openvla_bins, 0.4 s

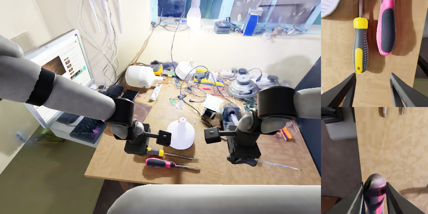R 234 160 507, -2 77 63, 14 -62 77, 30. L -65 152 581, 12 62 78, -12 78 -61, 45. Base. Camera 617, 0 -70 -72

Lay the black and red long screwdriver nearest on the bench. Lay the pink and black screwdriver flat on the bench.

91 133 126 127 126 128 0 91 112 130 122 131 119 128 128 128 128
